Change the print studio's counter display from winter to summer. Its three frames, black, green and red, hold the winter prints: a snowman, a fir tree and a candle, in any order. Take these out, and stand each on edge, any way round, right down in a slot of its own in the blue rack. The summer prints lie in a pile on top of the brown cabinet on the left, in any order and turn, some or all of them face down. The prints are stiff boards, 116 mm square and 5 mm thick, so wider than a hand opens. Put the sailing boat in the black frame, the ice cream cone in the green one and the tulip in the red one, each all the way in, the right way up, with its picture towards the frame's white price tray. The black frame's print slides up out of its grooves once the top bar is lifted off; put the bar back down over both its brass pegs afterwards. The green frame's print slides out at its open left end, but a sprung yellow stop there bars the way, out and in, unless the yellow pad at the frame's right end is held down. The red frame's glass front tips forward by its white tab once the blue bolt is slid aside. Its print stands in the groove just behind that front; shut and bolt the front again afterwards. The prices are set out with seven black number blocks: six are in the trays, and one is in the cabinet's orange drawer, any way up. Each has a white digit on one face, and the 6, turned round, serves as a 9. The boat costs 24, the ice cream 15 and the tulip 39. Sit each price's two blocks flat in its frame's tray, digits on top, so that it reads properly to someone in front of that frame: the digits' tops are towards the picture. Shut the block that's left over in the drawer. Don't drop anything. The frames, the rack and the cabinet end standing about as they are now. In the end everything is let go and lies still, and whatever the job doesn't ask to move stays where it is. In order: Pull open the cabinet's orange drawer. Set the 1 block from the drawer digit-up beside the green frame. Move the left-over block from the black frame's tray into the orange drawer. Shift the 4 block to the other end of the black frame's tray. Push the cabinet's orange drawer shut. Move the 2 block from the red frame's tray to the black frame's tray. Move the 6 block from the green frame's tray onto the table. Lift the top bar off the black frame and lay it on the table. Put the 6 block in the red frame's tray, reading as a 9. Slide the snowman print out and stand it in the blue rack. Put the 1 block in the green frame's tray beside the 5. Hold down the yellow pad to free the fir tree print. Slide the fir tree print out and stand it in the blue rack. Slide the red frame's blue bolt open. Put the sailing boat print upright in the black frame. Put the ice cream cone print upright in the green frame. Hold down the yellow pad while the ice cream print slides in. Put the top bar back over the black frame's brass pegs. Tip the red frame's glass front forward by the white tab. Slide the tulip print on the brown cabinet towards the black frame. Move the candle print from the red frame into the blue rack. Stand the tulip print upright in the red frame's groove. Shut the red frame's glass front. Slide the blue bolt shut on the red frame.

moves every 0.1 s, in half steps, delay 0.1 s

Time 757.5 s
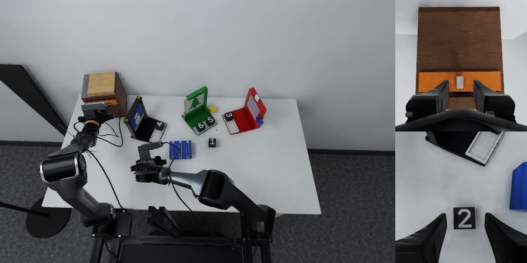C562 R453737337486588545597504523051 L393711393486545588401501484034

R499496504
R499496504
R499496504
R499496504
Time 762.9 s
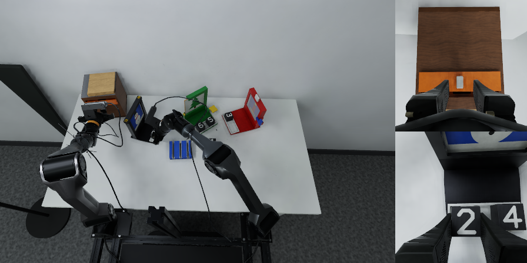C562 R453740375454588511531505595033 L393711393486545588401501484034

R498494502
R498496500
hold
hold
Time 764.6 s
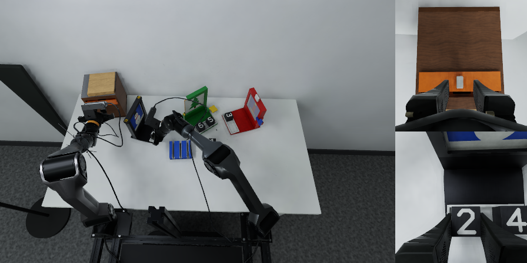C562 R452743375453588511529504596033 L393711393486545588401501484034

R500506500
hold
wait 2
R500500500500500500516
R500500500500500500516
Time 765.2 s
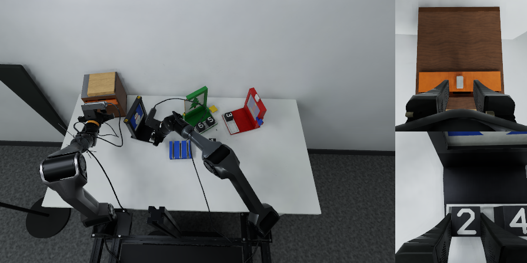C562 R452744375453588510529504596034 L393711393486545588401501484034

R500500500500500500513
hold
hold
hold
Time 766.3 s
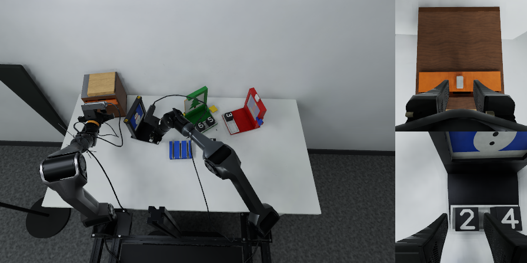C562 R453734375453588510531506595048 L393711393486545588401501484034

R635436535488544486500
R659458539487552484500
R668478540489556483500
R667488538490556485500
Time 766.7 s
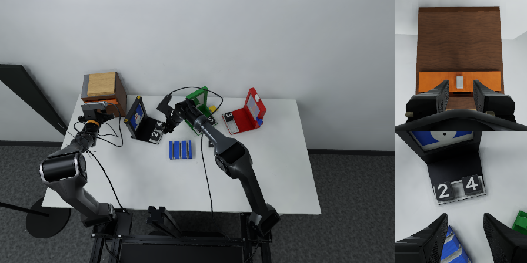C562 R473725380462591514552508585048 L393711393486545588401501484034

R661498537494556487500
R658506539499556490500
R622526534503544491500
R589542527505532493500
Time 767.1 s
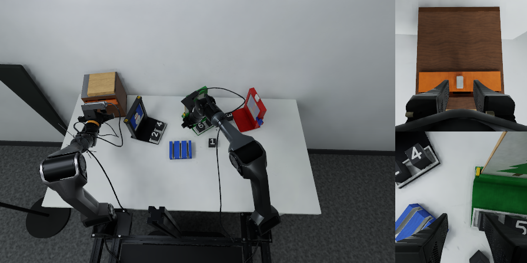C562 R502727386475595521578507562048 L393711393486545588401501484034

R549548517506518497500
R520546509504508499500
R507524509
R503510508
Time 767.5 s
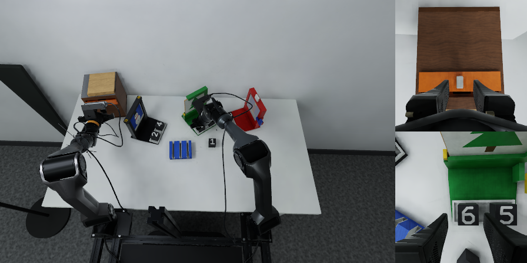C562 R508734387478595524582505556048 L393711393486545588401501484034

R505504503
R504504501
R504504501
R504504501
R504504501
R504502501
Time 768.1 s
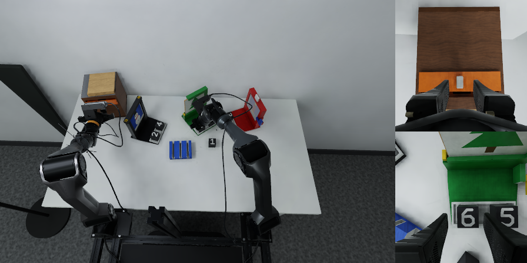C562 R508735387478594524582505557048 L393711393486545588401501484034

hold
hold
hold
hold
R498512500 L509484493493494495510
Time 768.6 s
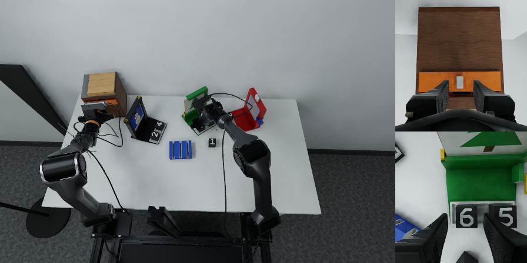C562 R508735388478594524582504556048 L393711393486545588401501484034

R498526500 L520468485484488490510
R498536500 L554444468469494497505
R498540500 L582426453456504503500
R500536500 L611428441451526509500
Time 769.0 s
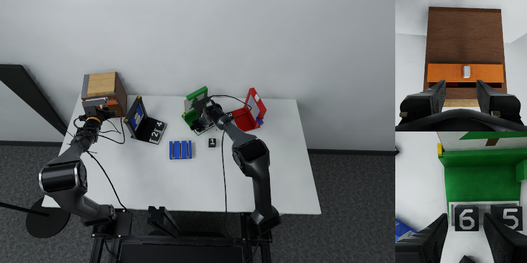C562 R508740387479595524583504556048 L401703390485557581402500481043

R498532502 L626436435451544511500
R500520502 L631458442460560504500
R501508504 L631472454469568495500
L603502485482556490500
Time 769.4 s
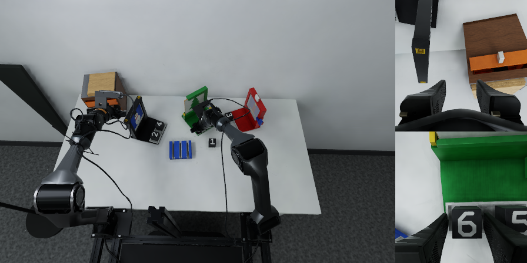C562 R508744388479595524583504556048 L421693381504574567401496510043

L576524511491540491500
L545538532497520494500
L526546539498510498500
L511530531
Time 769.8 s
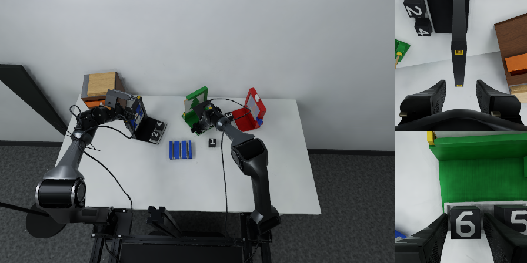C562 R509744388479595524583504556048 L431697383518576562404500527043

L505514519
L502504512
L501502510
R498498500502500500460 L501504510
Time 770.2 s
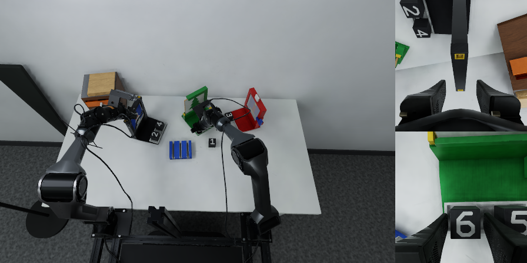C562 R509744388479595524583504556048 L431699384518576562404500528043

R498498500502500500460 L501504508
R500498500500500500467 L501504506
R500500498500500500468 L501502504
R500500498500500500468
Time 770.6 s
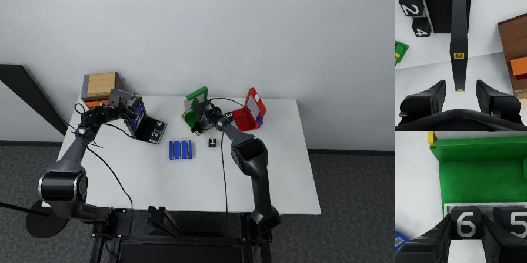C562 R508744388479594525583504556033 L431699385518576563404500528043

R500474498
R500450498
R503422495
R503400495
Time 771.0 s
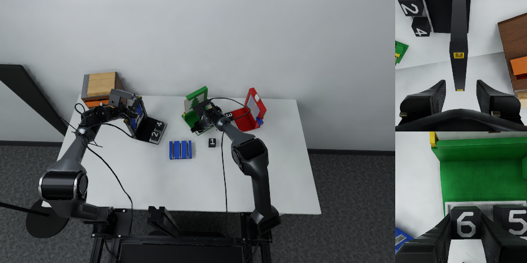C562 R509740388479595524582504556033 L431699385518576563404500528043

R534402473498484498490
R563416450493468497490
R600446426491452497490
R620474409490444498490
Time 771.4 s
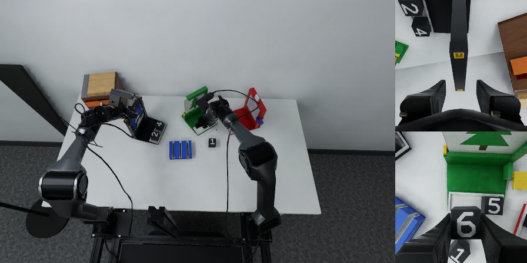C562 R517726383476595520574504567033 L431699385518576563404500528043

R627496402494440499490
R627508400496440501490
R621522401502442502490
R617532404504442501490
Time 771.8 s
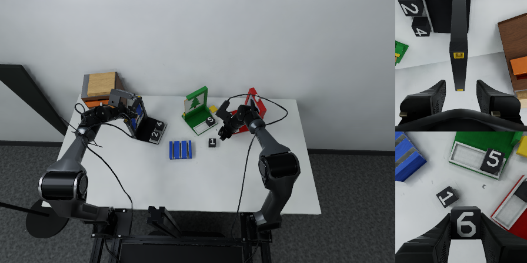C562 R536726370472595510553507585033 L431699385518576563404500528043

R586548425506454501490
R561560448506466501490
R529558475506480501490
R511554490504490501490
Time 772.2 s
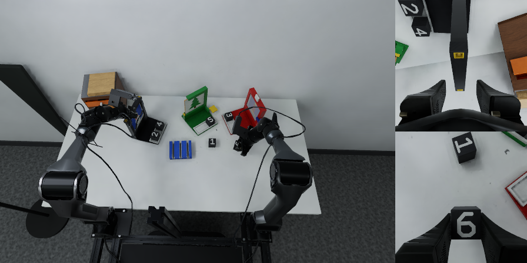C562 R551734358469595505531505595033 L431699385518576563404500528043

R502536498
R499520496
R499508496
R499506494
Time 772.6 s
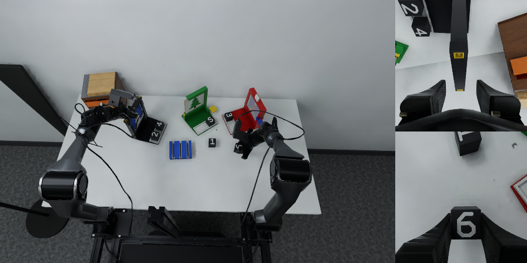C562 R551739358469595507528502596033 L431699385518576563404500528043

R499506494
R497506494
R497506494
R499504494
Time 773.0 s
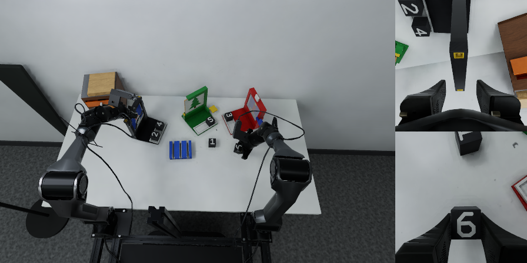C562 R551739358469595506528503596033 L431699385518576563404500528043

R499502496
hold
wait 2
R500512502 L503510510
R498526502 L507522519
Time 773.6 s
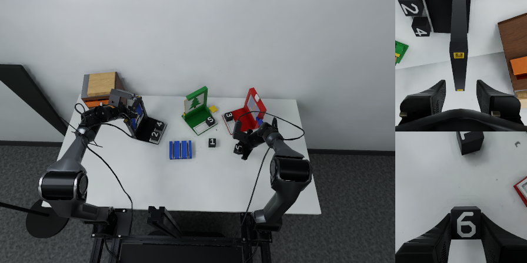C562 R551740357468595506528504596033 L431699386518576563404500528043

R498534500 L508528525
R500536502 L508528525
R500522502 L505516518
R500510502 L501506510
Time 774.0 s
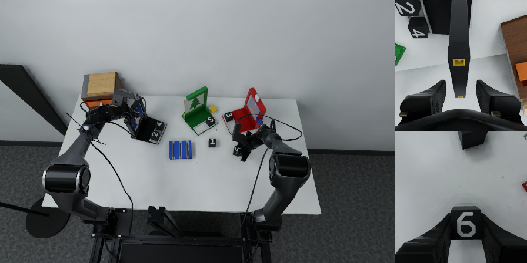C562 R551745357468595505528504596033 L433704389518576562404500528043

R500502502
hold
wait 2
R500500500500500502519
R500500500500500502519
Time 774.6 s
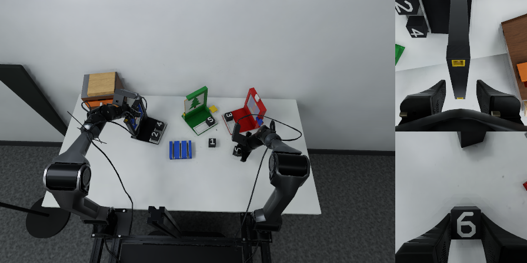C562 R551746358468595506528504596036 L433705390518576563404500528043

R500500500500500500516
hold
hold
hold
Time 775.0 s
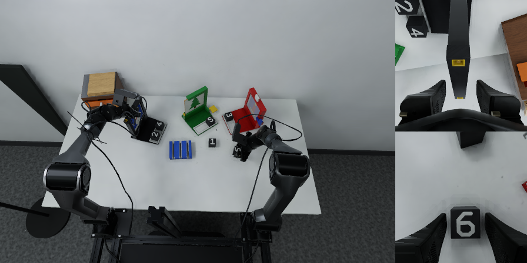C562 R551746358468594506528503596052 L433705390518576563404500528043

hold
R500476500 L500500500500500500460
R500454498 L500500500500500500460
R498432500502502502500 L500500500500500500472
R498416502506506501500 L498500500500498500481
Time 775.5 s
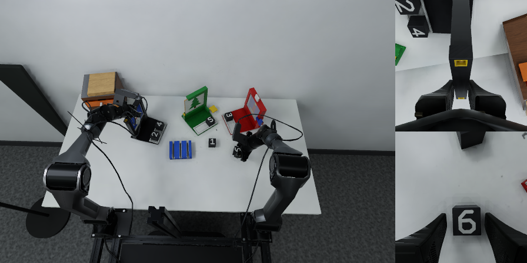C562 R551743357468595505529504595052 L433705390519576562404500528020

R495428507517526506500 L498500500500498500481
R495442509526546510500 L498500500500500500481
R493462509532564513500 L493482497
R494472515537578517500 L489466494500498500490
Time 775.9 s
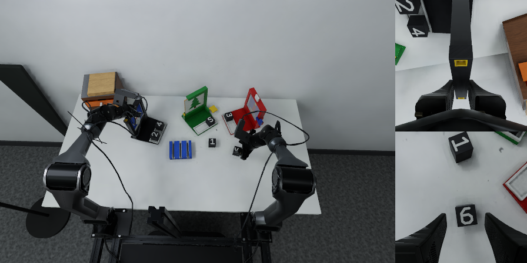C562 R551733356468592522548496588052 L433704390519576563404500528020

R497474519537584517500 L489448494
R501476518537586517500 L491434493
R505474518539586516500 L476426485504494499490
R508476515541586516500 L462426477508492497490
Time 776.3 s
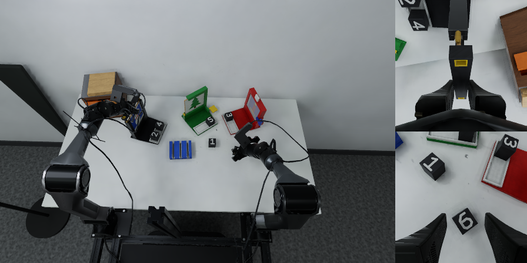C562 R550732356476585548579489560052 L432698390518576563404501528020

R512476510537586521500 L423454459512478488490
R513476508536586527500 L395478447519466481490
R515480506531586530500 L377518435522448472490
R514488502525586531500 L373544432522436468490
